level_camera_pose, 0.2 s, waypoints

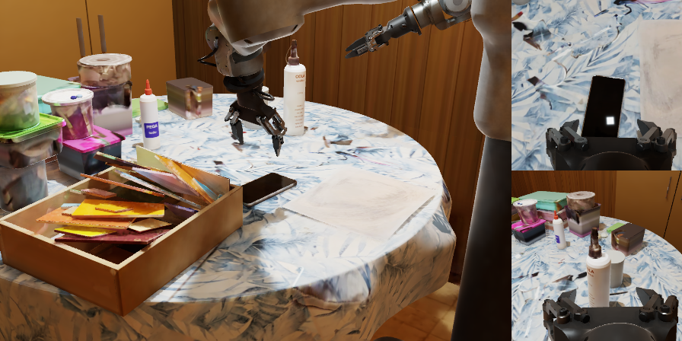R 244 308 1502, -86 49 14, 16 -1 99, 89. L 8 422 1095, 14 92 36, 83 9 -55, 89. Camera 539, 0 40 92, 100 0 0
R561577626414549514516499599089 L502605524514592536583509445089

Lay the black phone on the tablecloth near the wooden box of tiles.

L500615528518596523576502435089
